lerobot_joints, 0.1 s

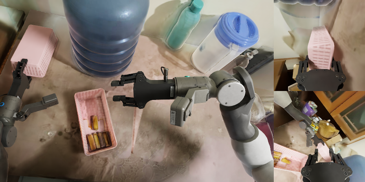R joints 37 10 -45 -108 -6 4 60, 298 200 305, -9 96 -25, 62 25 74, 33. L joints 26 34 -23 -85 53 -19 5, 439 528 67, 98 7 -18, -18 -1 -98, 59. Camera 118 219 706, 42 -15 -89, 8 -98 21
{"right_j1.pos": 37.5, "right_j2.pos": 9.9, "right_j3.pos": -44.6, "right_j4.pos": -108.1, "right_j5.pos": -6.2, "right_j6.pos": 4.4, "right_j7.pos": 59.7, "right_grip.pos": 46, "left_j1.pos": 25.7, "left_j2.pos": 34.5, "left_j3.pos": -23.2, "left_j4.pos": -84.7, "left_j5.pos": 53.5, "left_j6.pos": -18.8, "left_j7.pos": 5.3, "left_grip.pos": 81}

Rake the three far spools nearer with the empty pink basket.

{"right_j1.pos": 37.5, "right_j2.pos": 9.9, "right_j3.pos": -44.6, "right_j4.pos": -108.1, "right_j5.pos": -6.2, "right_j6.pos": 4.4, "right_j7.pos": 59.7, "right_grip.pos": 47, "left_j1.pos": 29.0, "left_j2.pos": 33.9, "left_j3.pos": -24.7, "left_j4.pos": -86.3, "left_j5.pos": 53.4, "left_j6.pos": -19.7, "left_j7.pos": 6.5, "left_grip.pos": 25}
